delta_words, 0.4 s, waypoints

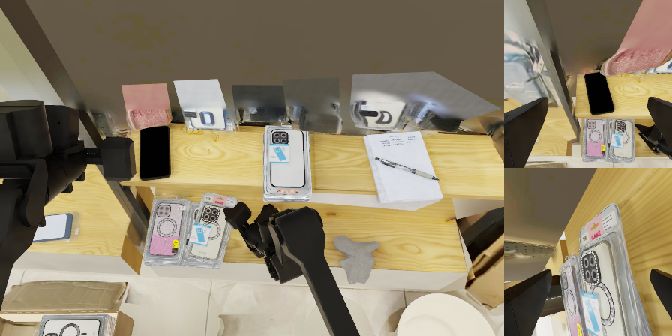R -59 1030 413, -63 47 62, 41 88 -24, 86. L -272 557 358, 3 64 77, 100 1 -4, 86. Camera 1100, -1 87 49, 100 1 0

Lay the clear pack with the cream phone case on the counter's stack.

R left 33 down 11 away 40 tipaway 1 cw 2 tipright 1 L right 0
